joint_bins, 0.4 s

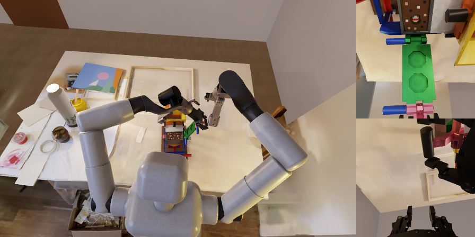R joints 151 34 -129 -84 18 -44 67, 492 -182 338, 45 7 -89, 11 99 13, 31. L joints -131 14 110 -82 75 -44 33, 395 -150 287, 7 -63 -77, 100 9 1, 56. Camera -195 -36 1152, 57 1 -82, 6 -100 3

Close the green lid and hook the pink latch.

128 128 128 128 128 128 128 114 130 128 128 129 127 129 127 182
